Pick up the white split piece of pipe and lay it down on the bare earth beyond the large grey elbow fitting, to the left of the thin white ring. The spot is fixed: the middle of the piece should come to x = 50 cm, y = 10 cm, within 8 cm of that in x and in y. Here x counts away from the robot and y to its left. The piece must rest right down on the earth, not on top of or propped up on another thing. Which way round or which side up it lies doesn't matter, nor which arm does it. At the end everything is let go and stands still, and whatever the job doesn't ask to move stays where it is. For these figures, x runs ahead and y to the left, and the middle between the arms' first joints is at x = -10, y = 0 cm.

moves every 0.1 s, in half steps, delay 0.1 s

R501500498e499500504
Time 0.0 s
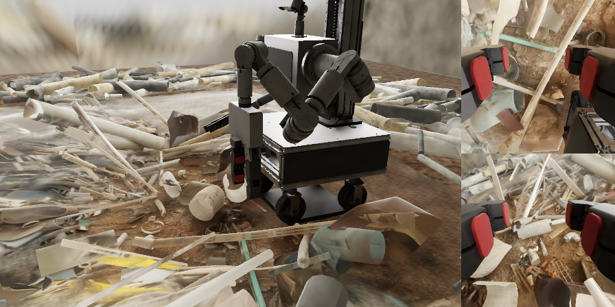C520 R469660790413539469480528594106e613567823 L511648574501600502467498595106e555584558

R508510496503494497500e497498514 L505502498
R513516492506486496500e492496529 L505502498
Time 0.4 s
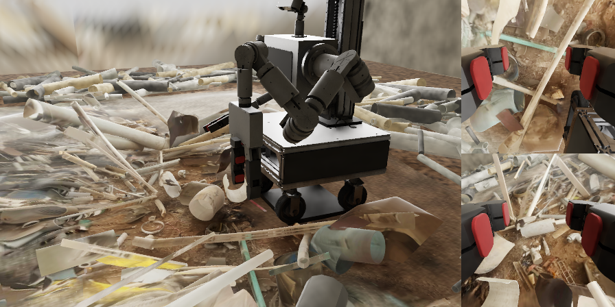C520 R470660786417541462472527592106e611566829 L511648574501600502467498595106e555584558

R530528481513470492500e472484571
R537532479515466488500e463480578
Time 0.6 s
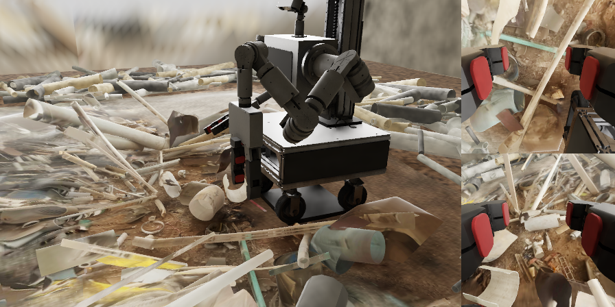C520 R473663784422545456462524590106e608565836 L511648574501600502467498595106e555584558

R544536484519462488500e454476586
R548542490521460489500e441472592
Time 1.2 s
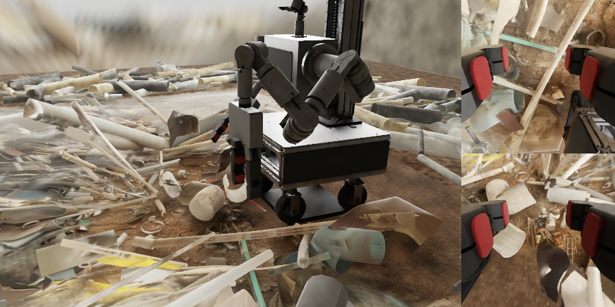C520 R489675779455565439427512567106e585555865 L511648574501600502467498595106e555584558

R537542522528454493500e381462570
R530538524529452498500e372462560
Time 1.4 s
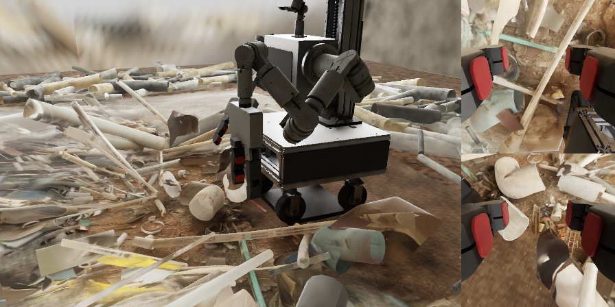C520 R493679781468572439417509555106e573551873 L511648574501600502467498595106e555584558

R520534522528454499500e367462545
R510528519525454503500e361466533
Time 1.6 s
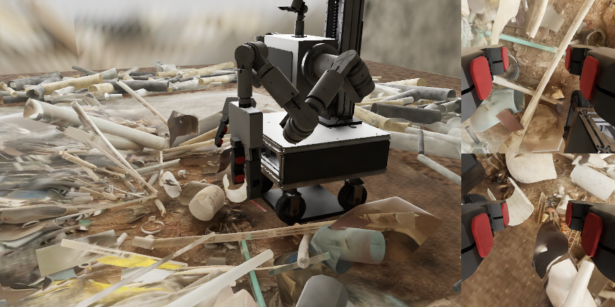C520 R496682782479578442409505540106e558547878 L511648574501600502467498595106e555584558

R502524513523454506500e360468517
R496520505521458506500e362472505
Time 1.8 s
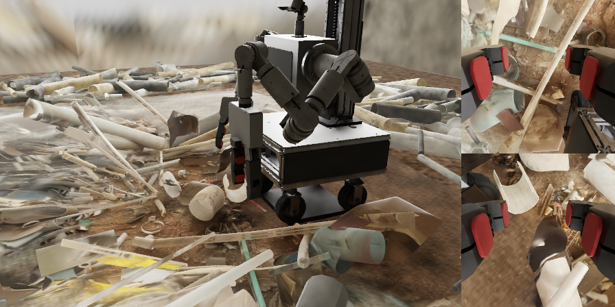C520 R497685783487583445403501524106e543544880 L511648574501600502467498595106e555584558

R491516495518458509500e365478492
R488512485514460509500e371482481
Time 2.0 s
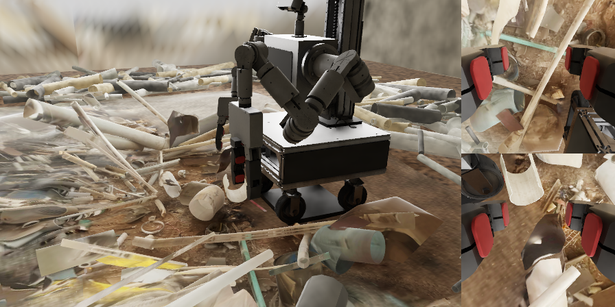C520 R497686783493586450400497509106e529541880 L511648574501600502467498595106e555584558

R490510475510462508500e379486471
R491506467507464509500e390490464
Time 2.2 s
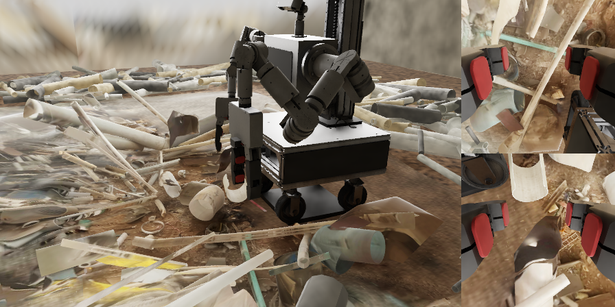C520 R497687780499588452400495494106e516539877 L511648574501600502467498595106e555584558

R490504462505468510500e402492460
R495504460503470510500e413496458
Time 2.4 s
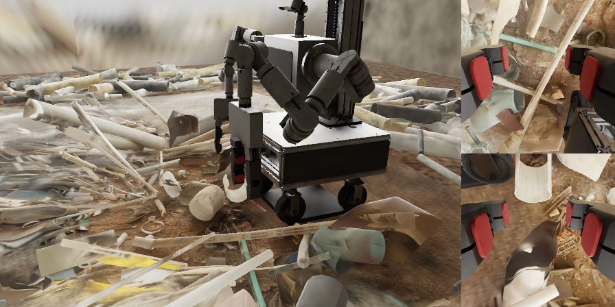C520 R497687775501589454402492482106e505538873 L511648574501600502467498595106e555584558

R502502460500474506500e430498460
R500500464500478506500e443498463
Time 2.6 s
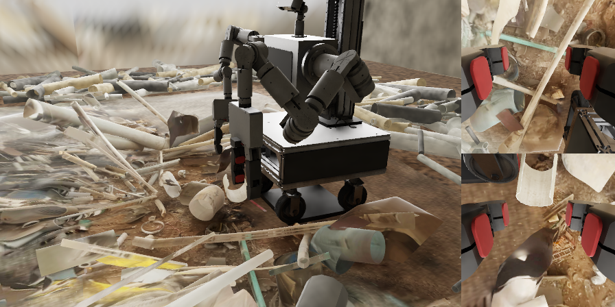C520 R499687771506589454404491472106e497538868 L511648574501600502467498595106e555584558

R498498470500484506500e454498468
R497500478498486506500e470500478
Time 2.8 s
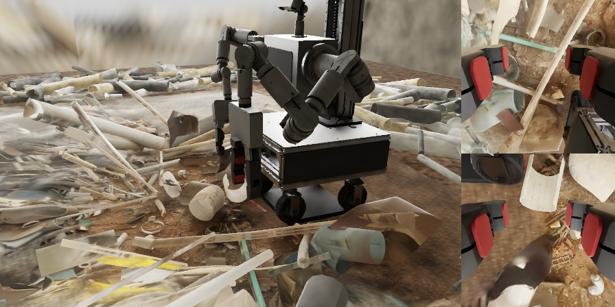C520 R499687767506589455407489466106e492538865 L511648574501600502467498595106e555584558

R492500487499492504500e483500488
R491500495e493500495
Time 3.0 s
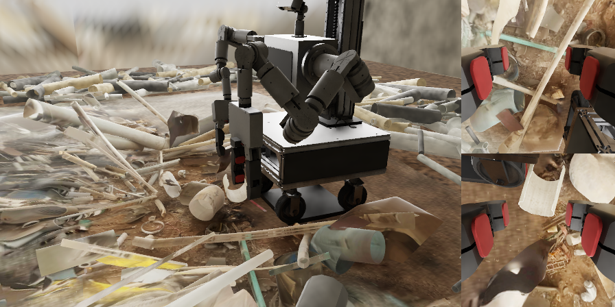C520 R500687765508589454408489463106e489538863 L511648574501600502467498595106e555584558

R490500498
R489500502
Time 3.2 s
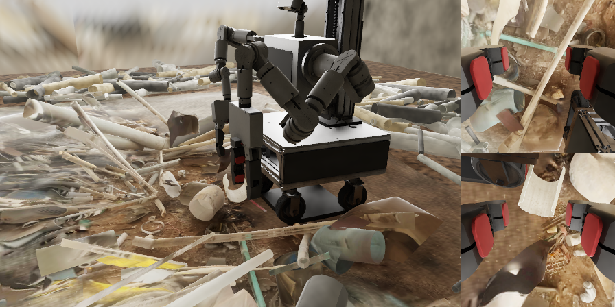C520 R500687766507589454408488463106e489538863 L511648574501600502467498595106e555584558

R487500502
R489502500
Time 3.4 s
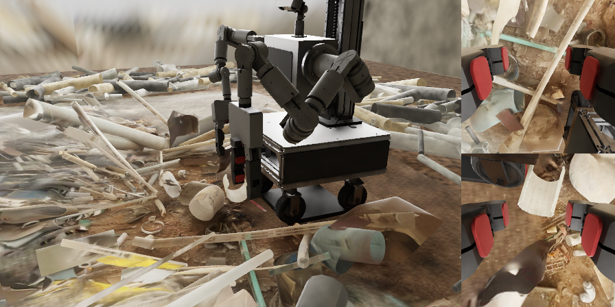C520 R500687765507589454408488462106e489538863 L511648574501600502467498595106e555584558

R489502502
R491500501
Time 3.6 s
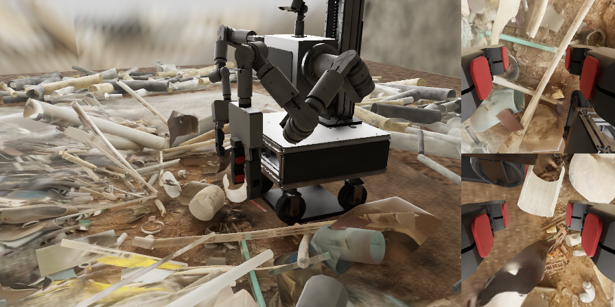C520 R499687765507589454408488463106e489538863 L511648574501600502467498595106e555584558

R496500501
hold
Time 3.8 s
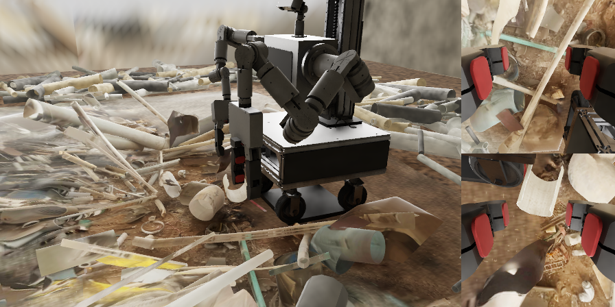C520 R499687765507589454408488463106e489538863 L511648574501600502467498595106e555584558

hold
R496504499e496502499
R488514493497502501500e486510493
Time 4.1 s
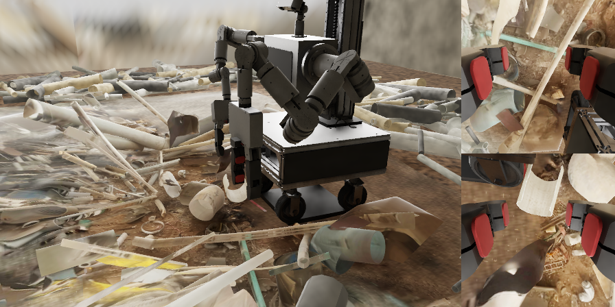C520 R498687765507589454408488463106e488539863 L511648574501600502467498595106e555584558

R475528487495504502500e474518484
R467542480494506506500e461530473
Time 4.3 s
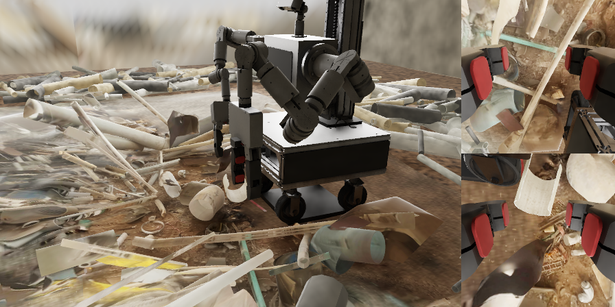C520 R496690764505588453408486465106e486540861 L511648574501600502467498595106e555584558

R463552472491506507500e453544466
R457558465489508507500e456562469
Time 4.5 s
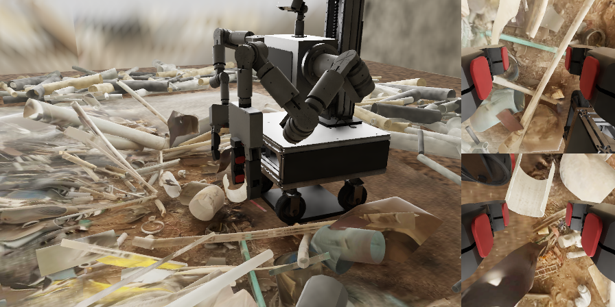C520 R491696761501586450407482467106e481545858 L511648574501600502467498595106e555584558

R465562462487508508500e456572463
R474562454483508511500e461584460
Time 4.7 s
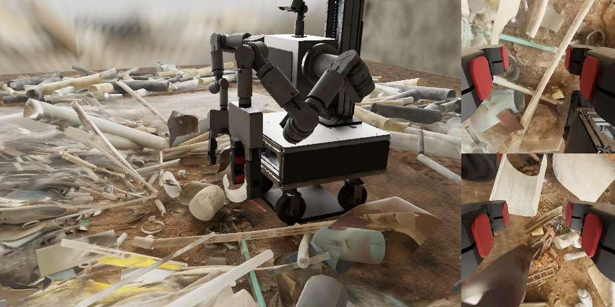C520 R486702757497584445407477471106e477553854 L511648574501600502467498595106e555584558

R481560453481510510500e472594465
R488556455482510508500e486596469
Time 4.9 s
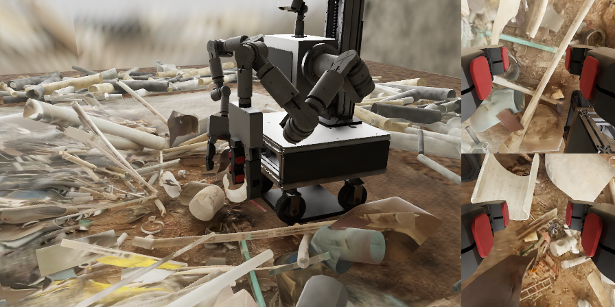C520 R484709752491580440407472477106e474562850 L511648574501600502467498595106e555584558

R495546460484510509500e497592473
R501538468487510508500e506584479
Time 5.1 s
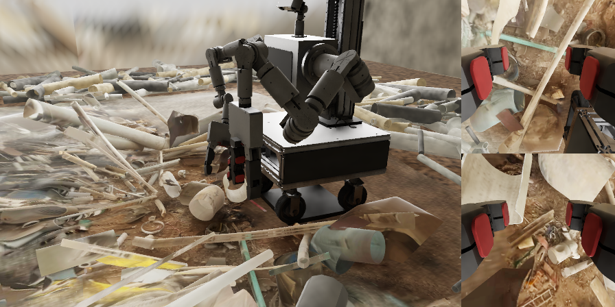C520 R483714748486575436407467482106e473572847 L511648574501600502467498595106e555584558

R503530475489510507500e510570484
R502520482492508505500e512554490
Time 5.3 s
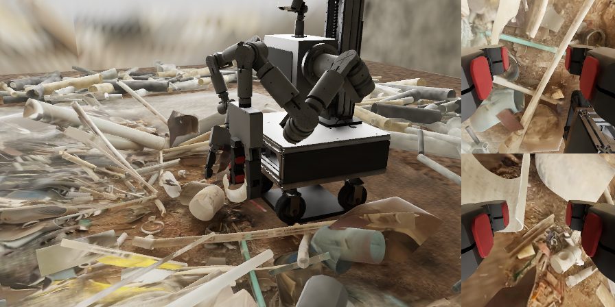C520 R483717745482572433408464487106e474579846 L511648574501600502467498595106e555584558

R503510491495504502500e508532495
R501504498e503512497
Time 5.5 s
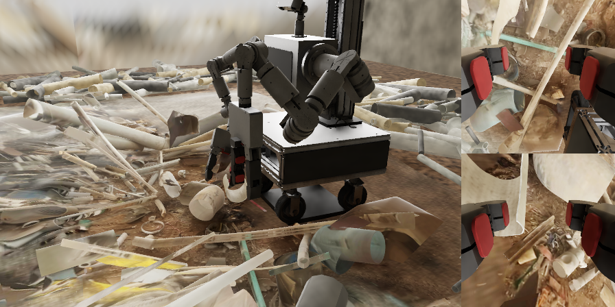C520 R484719744480571432408463489106e475583845 L511648574501600502467498595106e555584558

hold
hold
